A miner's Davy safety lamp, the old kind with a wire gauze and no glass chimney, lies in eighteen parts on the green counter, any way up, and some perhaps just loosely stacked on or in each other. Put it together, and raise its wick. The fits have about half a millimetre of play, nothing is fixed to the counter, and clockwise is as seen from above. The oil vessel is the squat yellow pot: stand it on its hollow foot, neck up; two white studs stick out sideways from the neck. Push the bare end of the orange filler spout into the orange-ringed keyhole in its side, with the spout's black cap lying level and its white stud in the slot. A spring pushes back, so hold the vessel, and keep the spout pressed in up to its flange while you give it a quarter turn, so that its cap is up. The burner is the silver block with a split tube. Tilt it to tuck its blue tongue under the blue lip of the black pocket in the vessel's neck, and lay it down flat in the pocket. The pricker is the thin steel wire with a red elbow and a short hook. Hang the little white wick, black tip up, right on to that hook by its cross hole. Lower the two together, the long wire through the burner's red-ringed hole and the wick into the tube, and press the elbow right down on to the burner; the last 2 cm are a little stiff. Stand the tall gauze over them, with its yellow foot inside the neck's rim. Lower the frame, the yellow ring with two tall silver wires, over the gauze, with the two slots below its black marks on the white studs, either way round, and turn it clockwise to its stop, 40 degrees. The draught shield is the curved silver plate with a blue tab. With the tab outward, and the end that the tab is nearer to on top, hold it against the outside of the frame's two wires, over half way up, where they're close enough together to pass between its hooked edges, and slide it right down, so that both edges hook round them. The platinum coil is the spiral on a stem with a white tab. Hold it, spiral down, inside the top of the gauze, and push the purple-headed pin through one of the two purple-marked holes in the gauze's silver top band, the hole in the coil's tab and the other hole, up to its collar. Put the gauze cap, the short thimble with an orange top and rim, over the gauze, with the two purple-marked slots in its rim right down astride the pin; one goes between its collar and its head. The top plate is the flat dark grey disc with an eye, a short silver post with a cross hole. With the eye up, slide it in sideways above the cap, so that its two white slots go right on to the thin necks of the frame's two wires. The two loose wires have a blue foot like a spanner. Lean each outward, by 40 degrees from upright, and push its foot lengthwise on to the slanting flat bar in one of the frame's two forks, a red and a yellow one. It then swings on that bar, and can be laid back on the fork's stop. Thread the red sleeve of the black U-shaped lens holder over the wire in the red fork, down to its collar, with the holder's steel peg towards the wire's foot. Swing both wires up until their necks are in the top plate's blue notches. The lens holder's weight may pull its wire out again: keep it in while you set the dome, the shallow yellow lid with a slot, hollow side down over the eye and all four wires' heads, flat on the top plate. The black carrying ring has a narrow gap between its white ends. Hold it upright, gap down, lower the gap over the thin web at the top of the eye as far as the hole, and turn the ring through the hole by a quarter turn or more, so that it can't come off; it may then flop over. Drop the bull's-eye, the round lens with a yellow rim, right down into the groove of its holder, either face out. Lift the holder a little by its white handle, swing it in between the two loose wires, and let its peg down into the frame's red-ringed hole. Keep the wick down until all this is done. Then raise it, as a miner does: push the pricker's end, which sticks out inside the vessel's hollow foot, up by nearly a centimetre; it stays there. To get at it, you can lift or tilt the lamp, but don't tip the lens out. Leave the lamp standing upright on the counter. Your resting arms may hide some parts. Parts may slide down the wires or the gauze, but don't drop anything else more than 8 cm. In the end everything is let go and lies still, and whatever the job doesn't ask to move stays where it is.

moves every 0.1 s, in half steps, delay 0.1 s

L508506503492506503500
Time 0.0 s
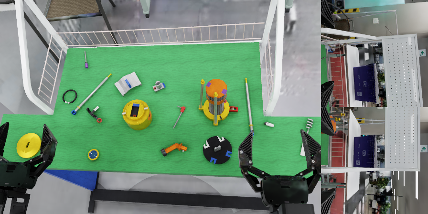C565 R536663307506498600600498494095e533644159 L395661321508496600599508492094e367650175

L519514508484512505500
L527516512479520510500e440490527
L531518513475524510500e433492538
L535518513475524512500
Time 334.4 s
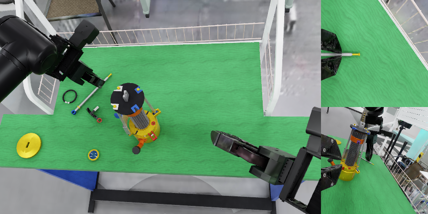C565 R503669302429540558556582513011e578587205 L419715367517597519574500433006e378622290

hold
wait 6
L500486500
L500470500
L500454504
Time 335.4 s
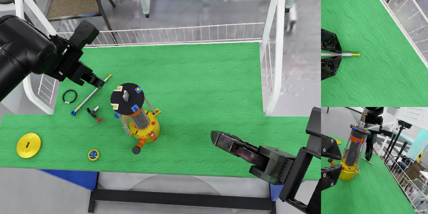C565 R503669302429540558556582513011e578587205 L419712366517597518574500433006e377621290

L502448506
L502468506
L502488504
hold
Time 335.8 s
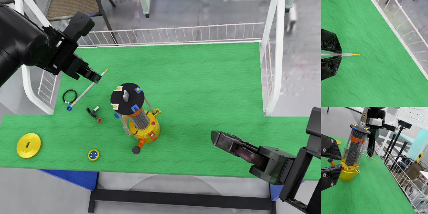C565 R503669302429540558556582513011e578587205 L419707366517597519574500433006e375619290

hold
R493506509500500502509 L494480480502506496494
R484512519498500504509 L487460459505514494494
R487510515498500502507 L487466469506512496494
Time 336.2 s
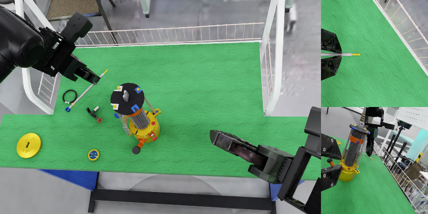C565 R501670304428539558555583512017e578590206 L417703362520596520571500430006e369618288

R487508517 L503466462503514494494
R484512519498502500500 L504460450505518494494
R476512522496502502500 L492454447507518493494
R485506515 L503470462506512496494e450478480
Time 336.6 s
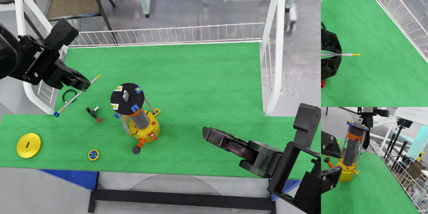C565 R497673307428540558554584510019e578596208 L416695353526594520563499423006e356617283

R495498508 L507472461508514495494e454474480
R502496504 L506462453510520495494
R502496504 L507456441509522493494
R500498502 L513470459506516496494
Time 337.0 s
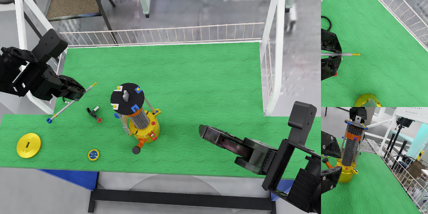C565 R497673308428539558554584509019e578598208 L417688343533592522553501415006e344613276

R500496504 L515474461506514496494
R500496502 L522470448509520493494
R500496502 L523466440511522493494
L519478458506516496494
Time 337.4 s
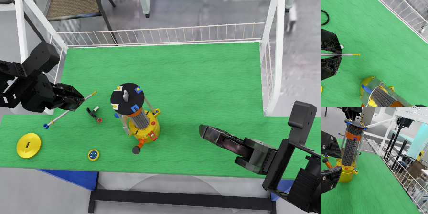C565 R497673308428539558554584509019e578598208 L420682333539589523542504409006e337611270

L525480460507516493494
L530476451511518493494
L535474437511522493494
L525482462507514493494
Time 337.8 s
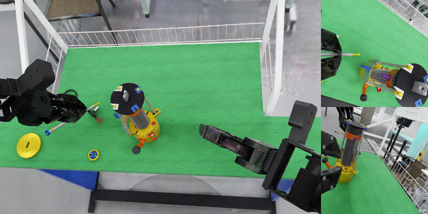C565 R497673308428539558554584510019e578598208 L425678324545586524532509406007e333609266

L527484464507514493494
L538482455509518493494
L547478442511522491494
L529488461507514493494
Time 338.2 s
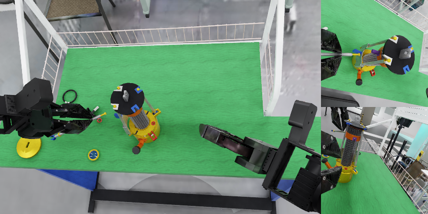C565 R497673308428539558554584510019e578598208 L432673316553582524522514403007e330609262

L531492463507512493494
L545488456511516491494
L554486445513520489494
L531492465507512493494
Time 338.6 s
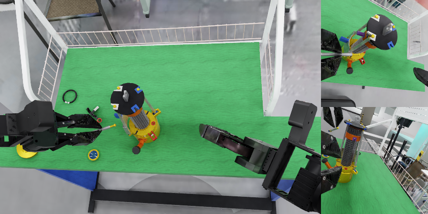C565 R497673308428539558554584510019e578598208 L441671307561576524512521403007e328609259

L533494467509510491494
L547490464515514489494
L556492449513518489494
L560492455517516487494
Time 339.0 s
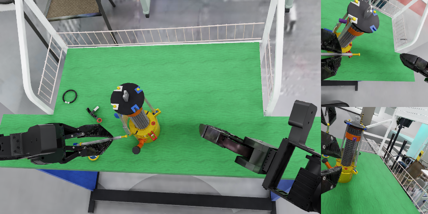C565 R497673308428539558554584510019e578598208 L449669301567570525505529405007e328611258

L565494456519516484494
L555498457513514487494
L557498463517512487494
L563496467523512484494
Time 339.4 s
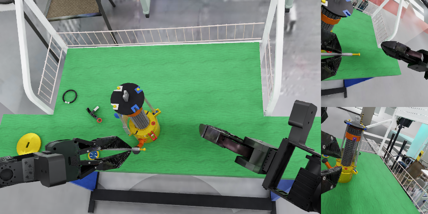C565 R497673308428539558554584510019e578598208 L462667294577556529500546411007e331617259

L549500466515512489494
L550504474517510489494
L562500479529512484494e529552506
L566510472529514486494e533556505
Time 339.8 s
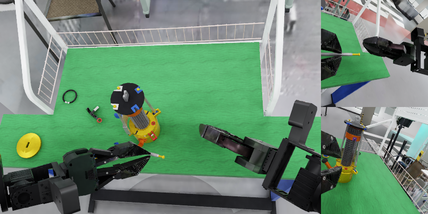C565 R497673308428539558554584510019e578598208 L475666290585542532499562422007e336625261

L561514481529510486494
L555512489531510485494
L551518492531510489494
L546518498531510491494
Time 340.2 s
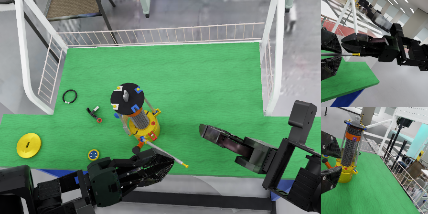C565 R497673308428539558554584510019e578598208 L485667288590526534501578437007e342633263

L544518500533510491494
L539520507535510491494
L537518509534510493494
L521514508520506498494
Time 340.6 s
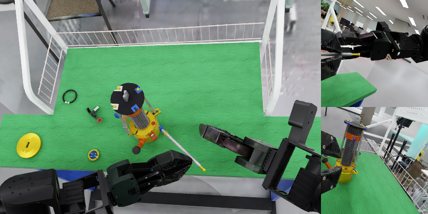C565 R497673308428539558554584510019e578598208 L494669289594511532503591458007e349637266

L517512507518506497494
L519508508522508496494
L517514509520508498494
L511506507514504499494e512510501
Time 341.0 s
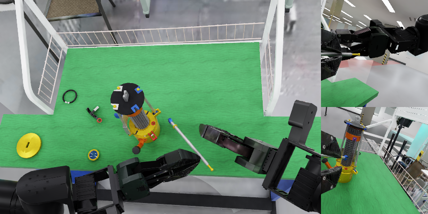C565 R497673308428539558554584510019e578598208 L497670290596505528504596471007e353639269

L510508505512504499494e510510499
L512508505514506497494
L513508507516506497494
L511510507516504499494
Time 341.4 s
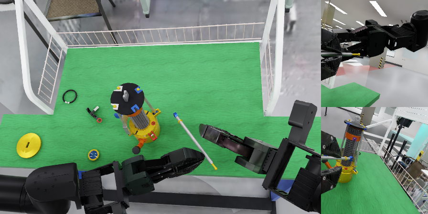C565 R497673308428539558554584510019e578598208 L500672292597500525505598481007e356640270

L510508505514504499494
L506506503506504500494
hold
hold
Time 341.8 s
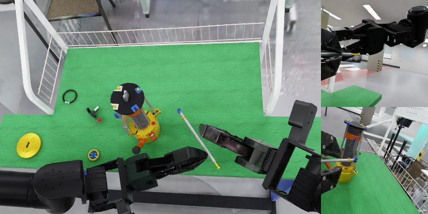C565 R497673308428539558554584510019e578599208 L500672292597498523505599485007e358640271

hold
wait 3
R488506505498494500500
R477510510498488502500
R485504513500492502500
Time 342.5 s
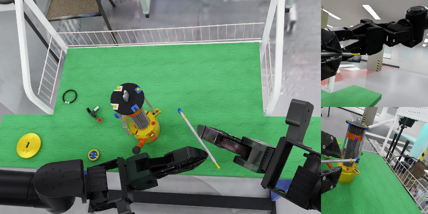C565 R493674308425539553553584511019e578602210 L501672292597498523505599485007e358640271

R489504513500496500500
R487508511500496500500
R485506509500496502500
R495504508
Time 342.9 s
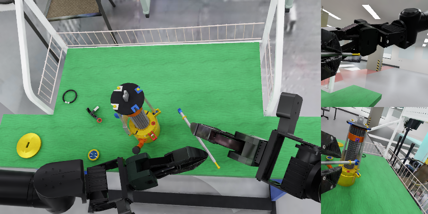C565 R491675310423539551552585513019e577607212 L501672292597498523505599485007e358640271

R495504508
R493506509
R489506507
R489508509
